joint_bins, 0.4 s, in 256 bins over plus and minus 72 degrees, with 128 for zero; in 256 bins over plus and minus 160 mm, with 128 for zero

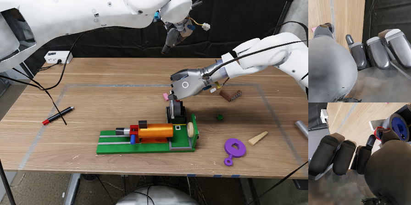R joints -11 -51 -46 -101 -108 60 -33, 543 -67 155, 65 15 -74, 13 -99 -9, 6, tips -50 -157 223, -49 -169 221, -27 -140 130, -8 -146 121, 9 -152 116. L joints -32 21 89 -92 42 10 -58, 640 -20 298, 27 59 -76, 90 -44 -2, 32, tips -61 151 218, -61 192 218, -28 152 127, -8 158 118, 9 162 111. Camera 64 4 642, 67 3 -74, 2 -100 -2

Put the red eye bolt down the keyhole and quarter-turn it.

124 128 134 124 139 131 144 4 128 128 128 128 128 128 128 128 128 128 128 128 128 128 128 128 128 128 128 128 128 128 90 128 128 128 128 128 128 128 128 128 128 128 128 128 128 128
